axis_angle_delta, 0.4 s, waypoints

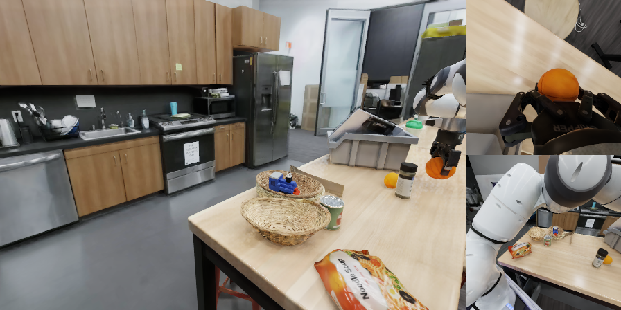R 425 -598 65, 1 -1 -100, -69 72 -2, 83. Camera 71 502 400, 84 -44 -31, -47 -88 0

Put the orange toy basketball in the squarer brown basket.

position: -6.2 16.7 9.6; rotation: 0.18 0.25 0.95 3.9; gripper: 4.3
